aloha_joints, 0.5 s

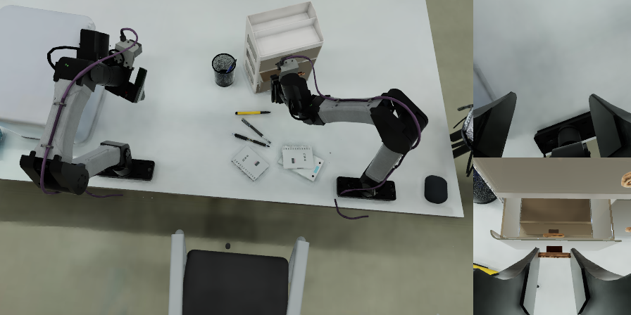R joints 55 101 53 19 29 14, 327 -87 109, 84 35 -42, 38 -92 1, 35. L joints -5 54 63 -66 11 17, 198 380 219, 51 -24 -83, -42 -91 0, 86. Camera -301 20 1036, 35 1 -94, 8 -100 2
[-0.082, 0.947, 1.097, -1.154, 0.195, 0.294, 0.99, 0.954, 1.760, 0.919, 0.339, 0.507, 0.250, 0.40]

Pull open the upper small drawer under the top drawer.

[-0.082, 0.947, 1.097, -1.154, 0.194, 0.294, 1.00, 1.058, 1.581, 0.742, 0.294, 0.602, 0.324, 0.00]
